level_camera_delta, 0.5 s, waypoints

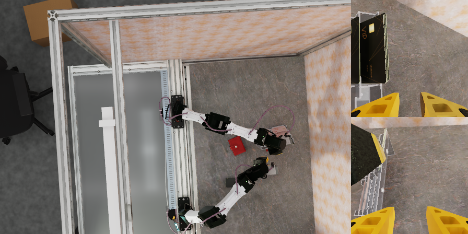R 544 1833 -263, 71 66 25, 21 15 -97, 32. L 615 1851 -188, 62 69 -37, 12 -55 -83, 21. Camera 2000, 2 100 0, 100 -2 0

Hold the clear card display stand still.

R510536567502500502499 L542521552514490500501
